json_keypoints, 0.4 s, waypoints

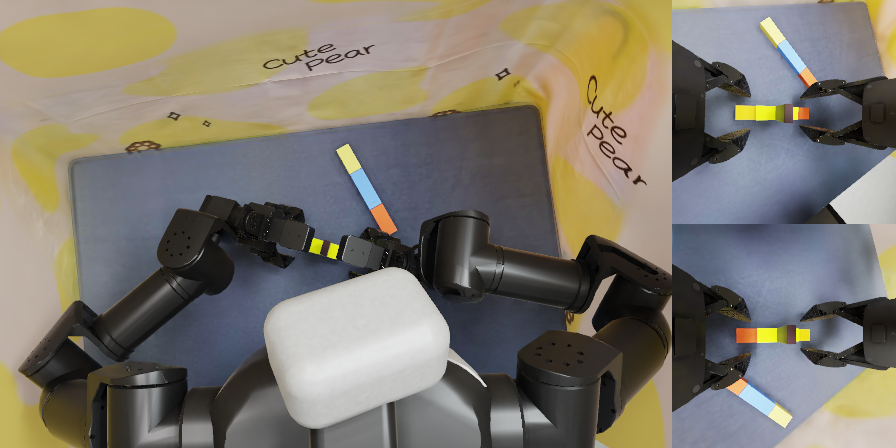R 204 -33 31, 15 40 -90, 94 -33 1, 62. L 241 86 30, -15 -40 -91, -94 33 1, 62. Camera 172 6 1255, 8 0 -100, -5 -100 0
{"right": {"points": [186.7, -80.7, 139.1, 165.6, -18.9, 30.4, 243.2, -46.1, 30.9]}, "left": {"points": [259.0, 134.2, 138.5, 202.9, 100.0, 30.1, 280.1, 72.7, 29.7]}}

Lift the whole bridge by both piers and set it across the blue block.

{"right": {"points": [185.7, -78.2, 129.8, 171.8, -19.2, 21.1, 233.9, -41.0, 21.3]}, "left": {"points": [257.8, 133.0, 130.1, 209.7, 95.9, 21.6, 271.6, 74.5, 21.3]}}
